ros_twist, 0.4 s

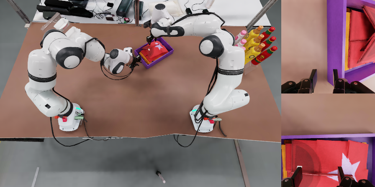R 632 -133 127, 8 6 -99, 59 -80 0, 65. L 439 -13 71, 35 -47 -81, 48 -65 58, 28. Camera -245 -20 1088, 36 -1 -93, 1 -100 1

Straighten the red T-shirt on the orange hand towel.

right_twist: {linear: {x: -0.067, y: 0.016, z: -0.004}, angular: {x: 0.08, y: -0.15, z: -0.25}}
right_gripper: {position: 0.032}
left_twist: {linear: {x: -0.023, y: 0.021, z: 0.003}, angular: {x: -0.01, y: 0.00, z: 0.00}}
left_gripper: {position: 0.028}
